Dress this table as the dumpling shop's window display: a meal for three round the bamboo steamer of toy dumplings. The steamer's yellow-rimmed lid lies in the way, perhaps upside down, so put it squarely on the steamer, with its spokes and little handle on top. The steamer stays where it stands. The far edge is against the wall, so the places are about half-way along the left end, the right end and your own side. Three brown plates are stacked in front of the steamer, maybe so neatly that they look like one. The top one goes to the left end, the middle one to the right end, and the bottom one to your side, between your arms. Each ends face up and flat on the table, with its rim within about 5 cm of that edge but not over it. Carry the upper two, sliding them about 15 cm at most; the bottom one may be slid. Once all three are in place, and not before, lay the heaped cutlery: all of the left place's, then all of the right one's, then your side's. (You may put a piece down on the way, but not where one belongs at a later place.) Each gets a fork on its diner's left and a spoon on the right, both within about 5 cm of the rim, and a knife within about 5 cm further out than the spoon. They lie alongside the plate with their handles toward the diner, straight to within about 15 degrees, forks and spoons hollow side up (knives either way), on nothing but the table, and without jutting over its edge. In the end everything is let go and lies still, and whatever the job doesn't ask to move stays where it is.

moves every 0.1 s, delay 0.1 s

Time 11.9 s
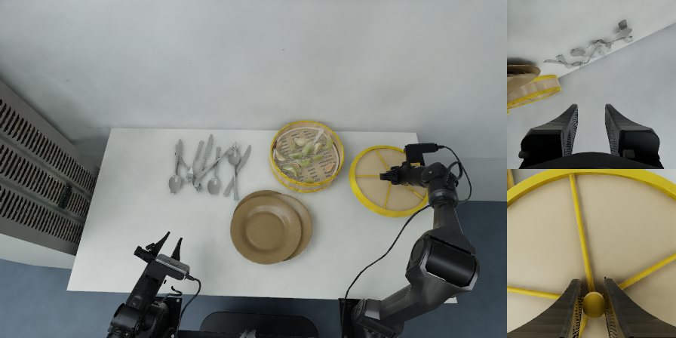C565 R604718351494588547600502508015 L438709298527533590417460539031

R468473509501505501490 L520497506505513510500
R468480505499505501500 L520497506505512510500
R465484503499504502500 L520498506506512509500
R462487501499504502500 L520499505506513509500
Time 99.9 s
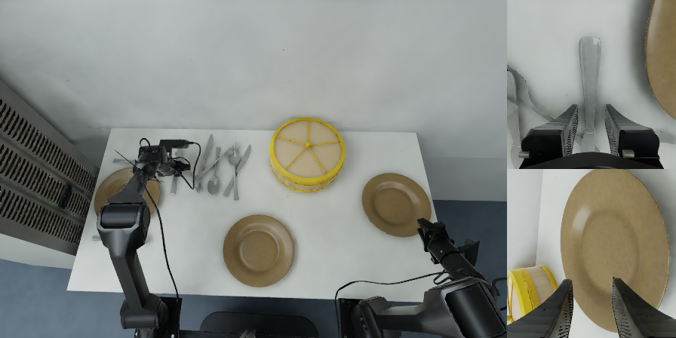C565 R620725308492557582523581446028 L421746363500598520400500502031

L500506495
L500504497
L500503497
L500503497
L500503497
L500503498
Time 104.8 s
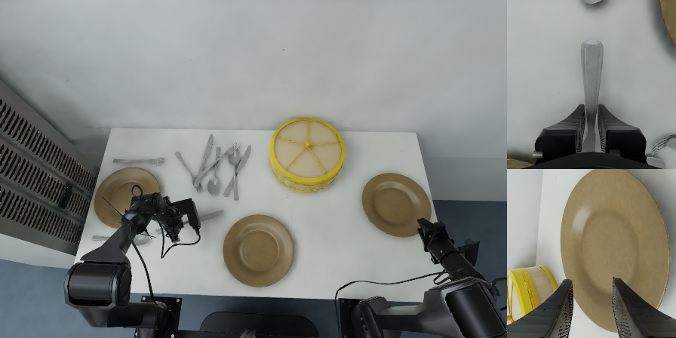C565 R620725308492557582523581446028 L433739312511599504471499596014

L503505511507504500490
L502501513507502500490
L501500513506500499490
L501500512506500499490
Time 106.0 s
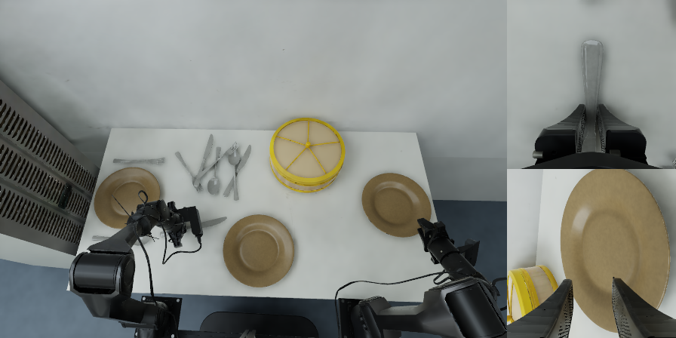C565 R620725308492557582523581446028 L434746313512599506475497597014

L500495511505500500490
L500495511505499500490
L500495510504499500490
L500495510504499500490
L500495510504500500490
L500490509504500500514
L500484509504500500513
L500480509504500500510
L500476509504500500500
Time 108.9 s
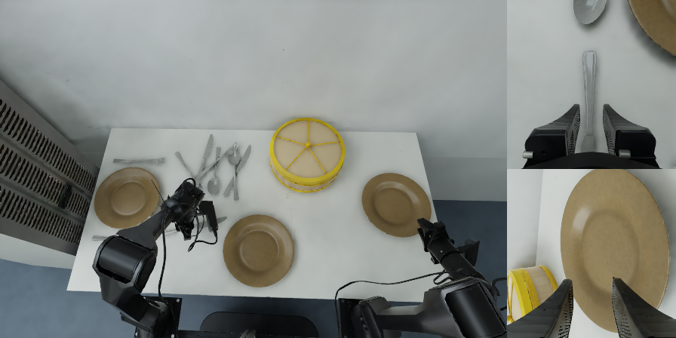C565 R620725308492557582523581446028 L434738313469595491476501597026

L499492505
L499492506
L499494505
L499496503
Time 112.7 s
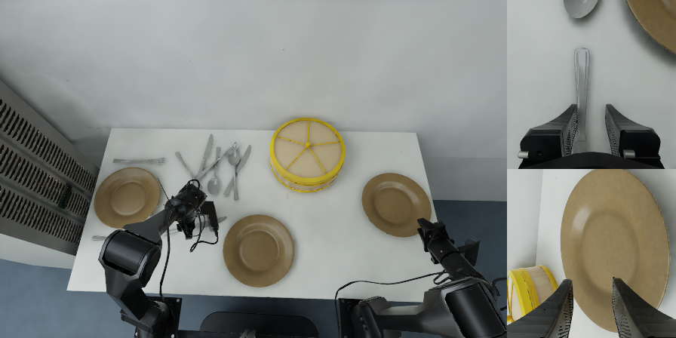C565 R620725308492557582523581446028 L433742315467594494476498597032

L498506493
L500508496
L500510498
L500511498
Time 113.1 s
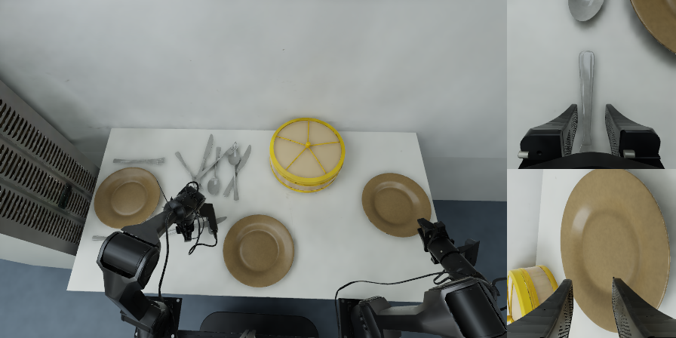C565 R620725308492557582523581446028 L433744314467594493476499597032

L500512498
L500510498
L500507498
L499505498
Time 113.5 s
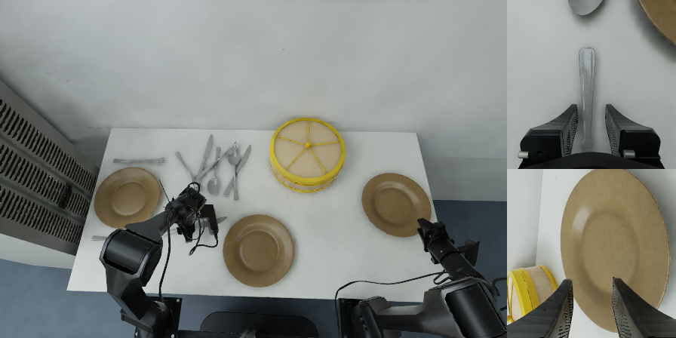C565 R620725308492557582523581446028 L433746314467594493476499597032

L499504498
L499504497
L499505497
L499505498
L499504498
L499504497
L499505497499499500468
L499505498499500500469
L499504498499500500483
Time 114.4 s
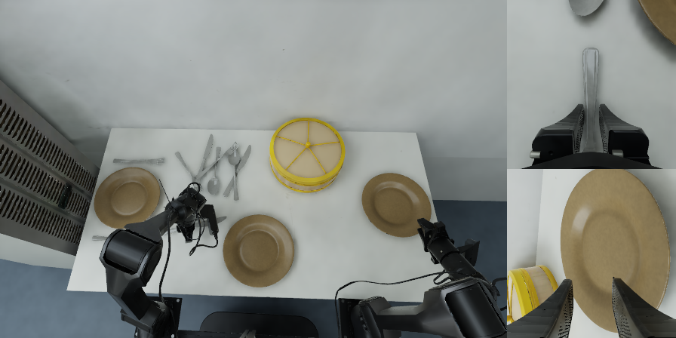C565 R620725308492557582523581446028 L433746314467594493476499597014

L499504498499500500487
L499504498499500500487
L499504498499500500487
L499504498
L500503498
L500503498
L500503498
L499504498
L499504498
L499503498
L500503497
L499489497
L499475497
L483467495499503499490
L468461494499505498490
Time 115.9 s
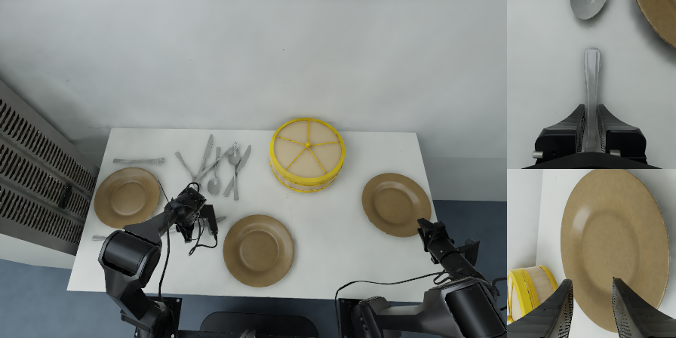C565 R620725308492557582523581446028 L432742313467594492477500597014

L458469493500506499490
L455480488499507500490
L456487486499507501490
L468490491500506501490
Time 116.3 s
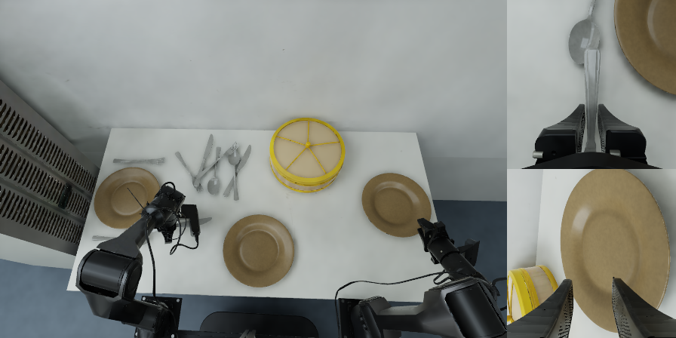C565 R620725308492557582523581446028 L418735310468594493483501598014

L468492492501506500490
L465494491502506500490
L459495488502506501490
L469495491501505501490
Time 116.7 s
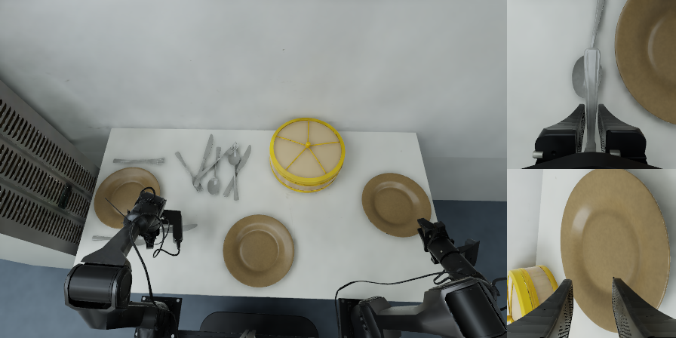C565 R620725308492557582523581446028 L407734306468595495487501599014

L468495491501506501490
L465496491502506500490
L459496489502507500490
L469496492502506500490
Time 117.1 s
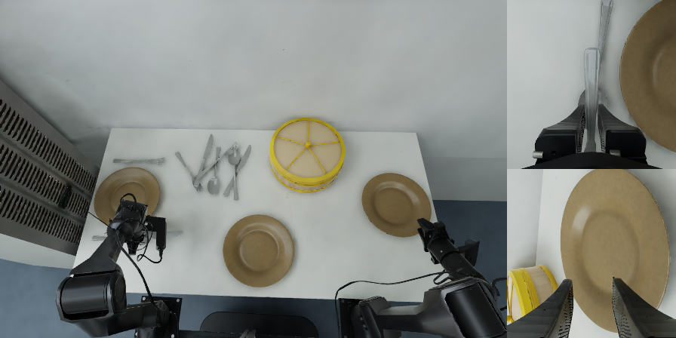C565 R620725308492557582523581446028 L396735302468595496492501600014

L468495491502506501490
L465495490502506501490
L460495488502507502490
L459498486501508503490
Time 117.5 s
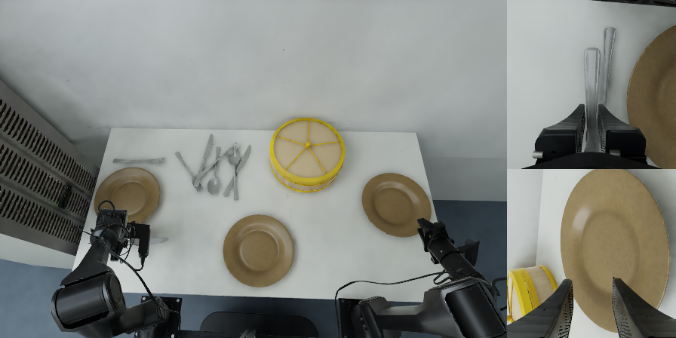C565 R620725308492557582523581446028 L385735299469595499497500600014

L462500486501507503490
L469501489501506503490
L479508494500504503490
L488513497500503502490
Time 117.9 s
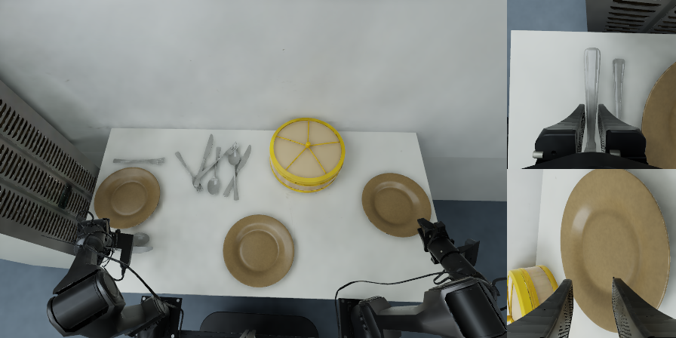C565 R620725308492557582523581446028 L375737294467594501503500600014

L493514499
L495508500
L496506500
L496506500
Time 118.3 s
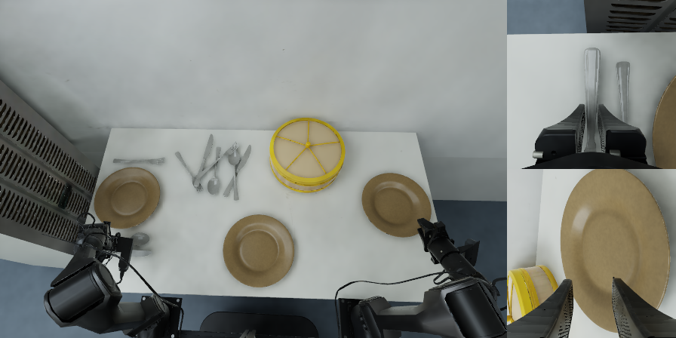C565 R620725308492557582523581446028 L374741294466594501505500600014

L497507500
L497506500
L497506500
L497506500
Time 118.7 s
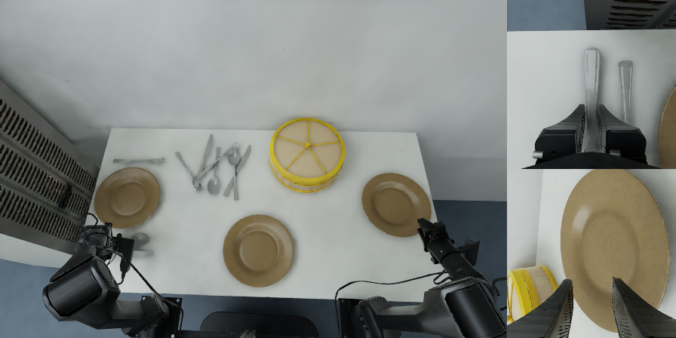C565 R620725308492557582523581446028 L373744294466594501505500600014

L498503500
L498500500
L497498500
L498498500
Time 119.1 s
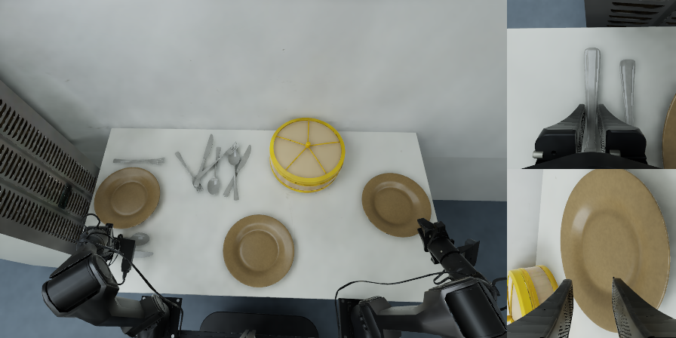C565 R620725308492557582523581446028 L373746294466594501505500600014

L498498500
L498498500
L498498500
L498498500
L499498501
L499498502
L499498502
L499498502
L499498502
L499499502
L499499502
hold
L500499501500500500514
L500499501500500500511
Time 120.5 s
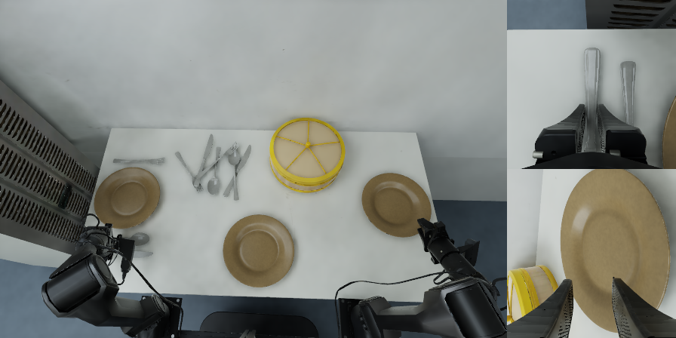C565 R620725308492557582523581446028 L373745294466594502504500600016

L500500500500500500509
hold
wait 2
L501487499
L501474499
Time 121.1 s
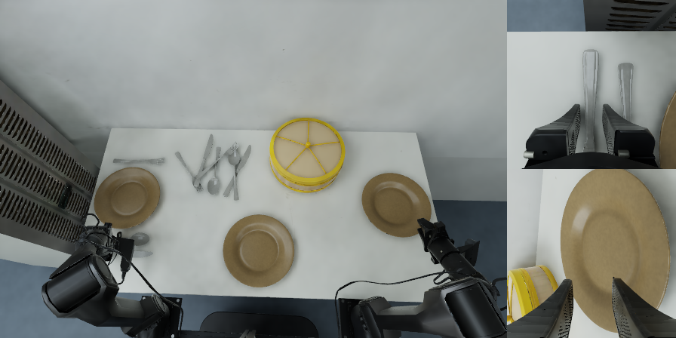C565 R620725308492557582523581446028 L373744295465594503505499600025

L508467511501497498500
L517467521503493495500
L525476529504491493500
L529483531504490491500
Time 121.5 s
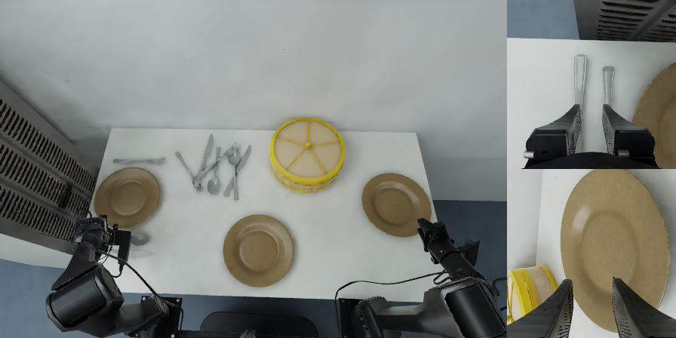C565 R620725308492557582523581446028 L375733301467594505500495600025

L531488531504490491500
L524494521502492493500
L526498520501492493500
L529499522500492492500
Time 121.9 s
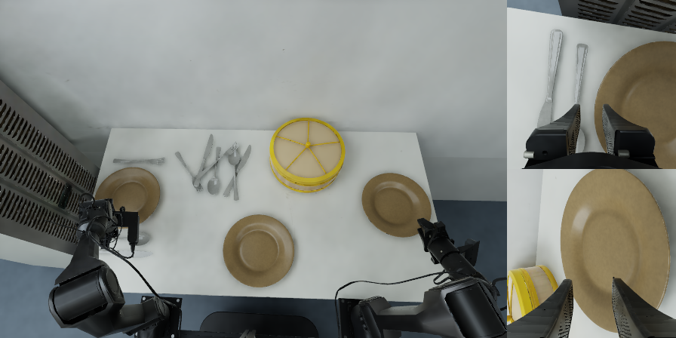C565 R620725308492557582523581446028 L383729310473596507491490599025

L534498526501492491500
L527499519500493492500
L528501518500493492500
L531502520499493492500
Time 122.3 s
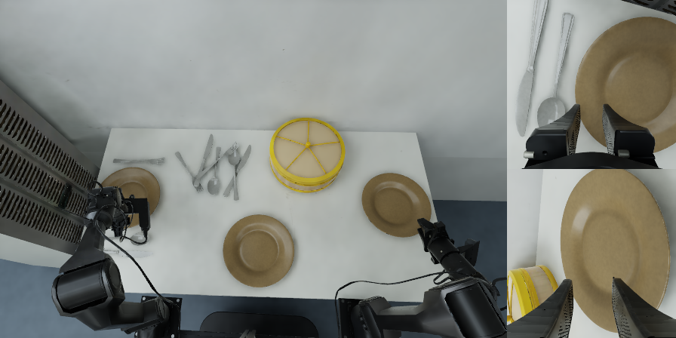C565 R620725308492557582523581446028 L392728318480598508483488598025

L537502524499492491500
L529502517499494493500
L530502517499494493500
L532503520499493492500
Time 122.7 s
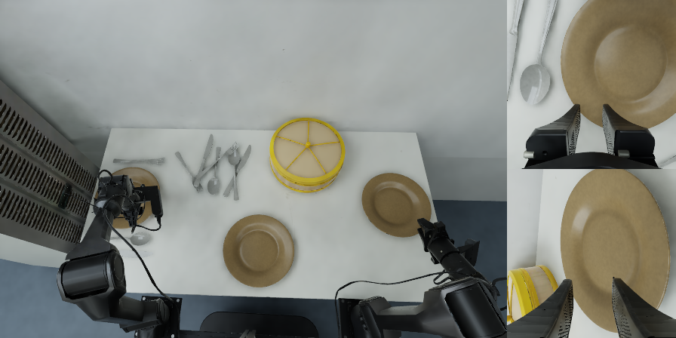C565 R620725308492557582523581446028 L401728326487599508476489597025

L537503524499492491500
L529503518499494493500
L529503519499494493500
L530503522500493493500
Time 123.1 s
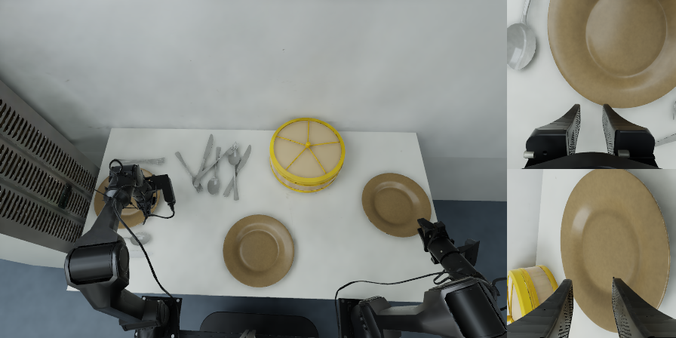C565 R620725308492557582523581446028 L411728333494599509470490595025

L534504527500492492500
L527504520500494493500
L526503520500494493500
L528502524500493493500
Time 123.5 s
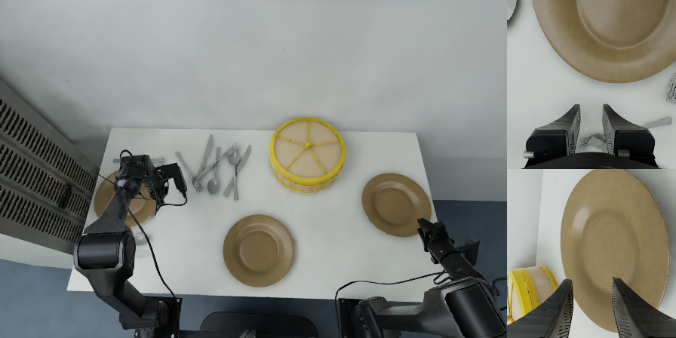C565 R620725308492557582523581446028 L419729342500599511463490592025

L532501529501492493500
L526502522500494494500
L526501521500493494500
L528501524501493493500
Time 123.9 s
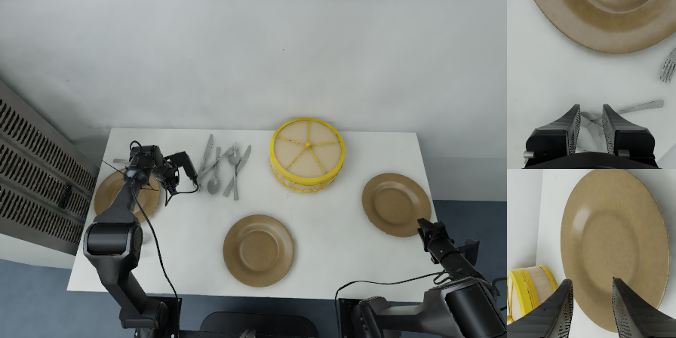C565 R620725308492557582523581446028 L427729351505599514456490589025

L532500529502492492500
L526500521501494493500
L527500521500493493500
L530499522500493492500
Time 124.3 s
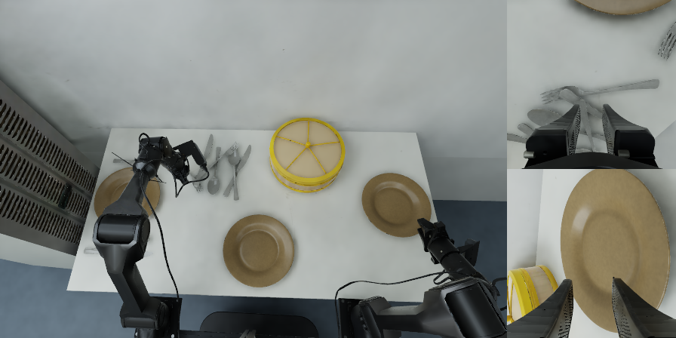C565 R620725308492557582523581446028 L435728360510598518449490585025

L535498526501492492500
L529499519500494493500
L530499518500494493500
L531500517500493492500
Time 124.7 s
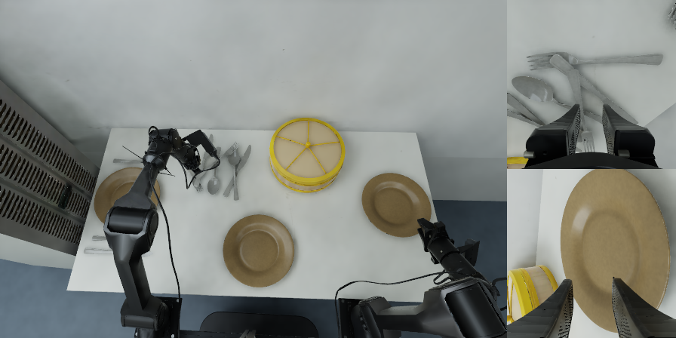C565 R620725308492557582523581446028 L444727368516596521442492581025

L533499518500493492500
L531500515500494492500
L522500509499496494500
L517506505499497496500
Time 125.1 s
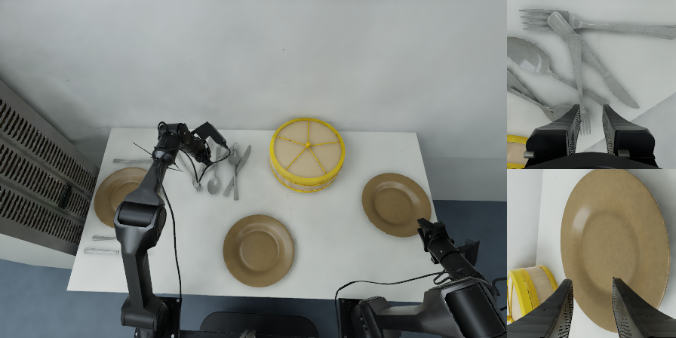C565 R620725308492557582523581446028 L453727374521595524436495577025

L514509504499498497500
L514511503499498497500
L513510504499498497500
L512508505500498497500
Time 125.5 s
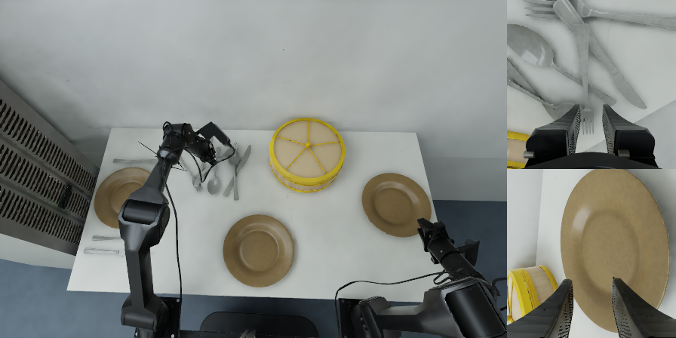C565 R620725308492557582523581446028 L456730374523595522435498576025

L511507505501498497500
L511506505501498497500
L511506505501498497500
L509506503
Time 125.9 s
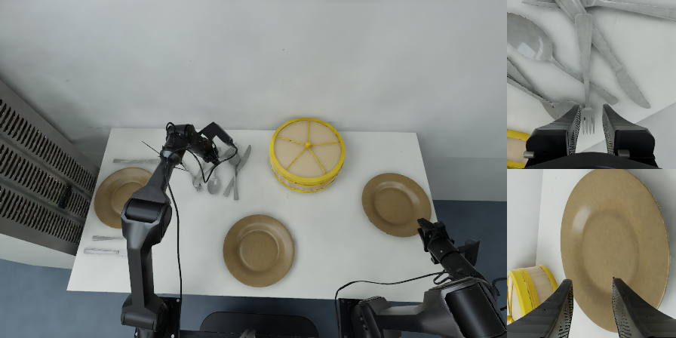C565 R620725308492557582523581446028 L458732375524594524434498575025

L507504503
L505502502
L505501502
L505501502
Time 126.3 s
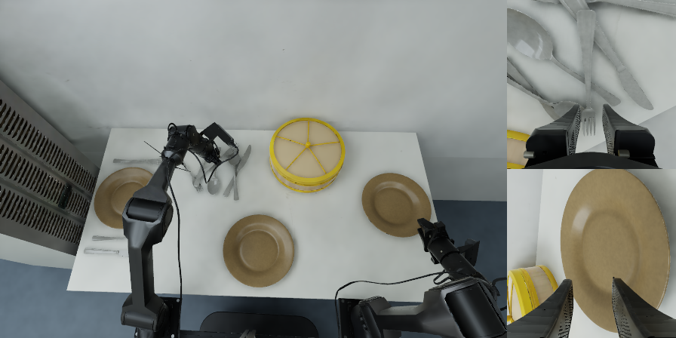C565 R620725308492557582523581446028 L458733375524594524434498575025

L505501502
L504501501
L503500500
hold
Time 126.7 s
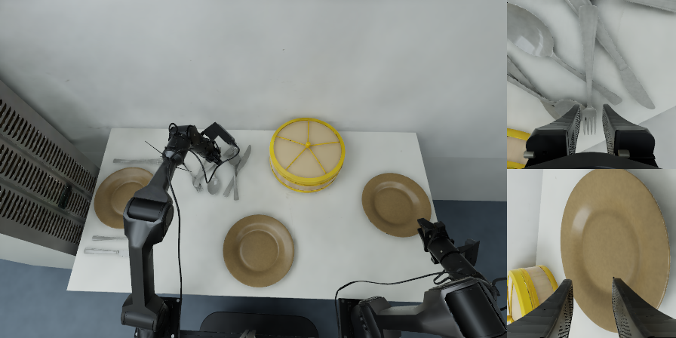C565 R620725308492557582523581446028 L459733376525594524433499574025

hold
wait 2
L500507500
L500514500
L500519500
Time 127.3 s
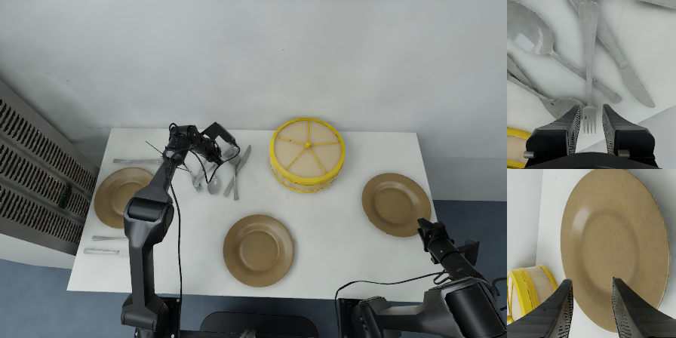C565 R620725308492557582523581446028 L460733376526593525433498574025

L500521498
L500519497
L500513497
L499512497
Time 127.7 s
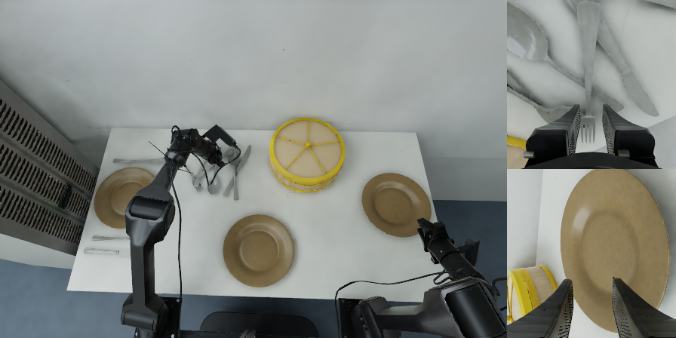C565 R620725308492557582523581446028 L460738377526593525432499573025

L499512497
L499513497
L499514496
L499513496
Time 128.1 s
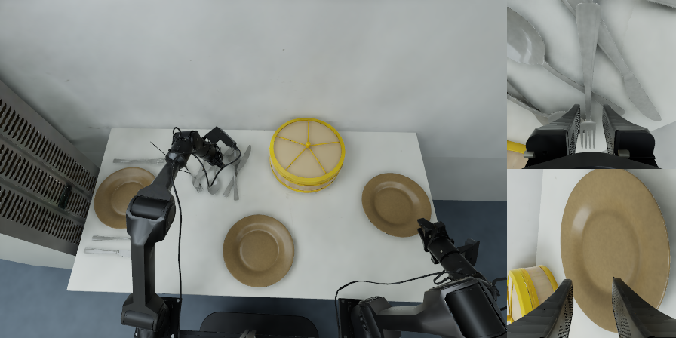C565 R620725308492557582523581446028 L460741377526593525432499573025

L499510497
L499507497
L499505497
L499504497
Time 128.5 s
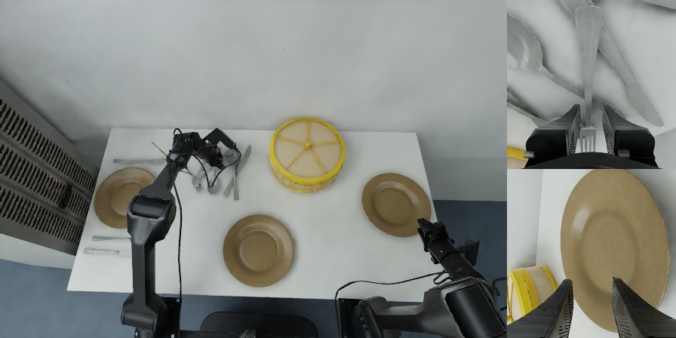C565 R620725308492557582523581446028 L460742377526593525432499573025

L499504497
L499504497
L499504497
L500503497
L500502498
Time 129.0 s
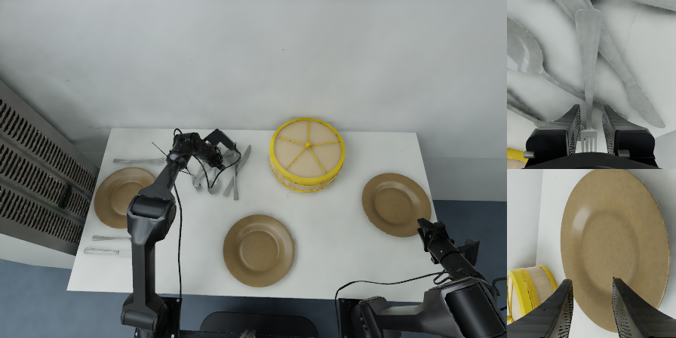C565 R620725308492557582523581446028 L460743376525594524433499574025

hold
hold
hold
hold
L500499500500500500475
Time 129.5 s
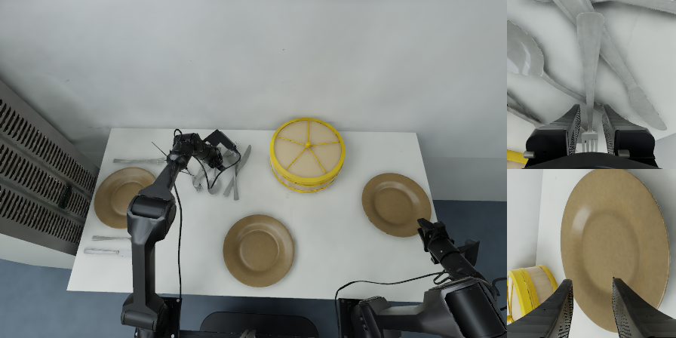C565 R620725308492557582523581446028 L460744376525594524433499574025

L500499500500500500475
L500499500500500500489
L500499500500500500495
L500499500500500500495
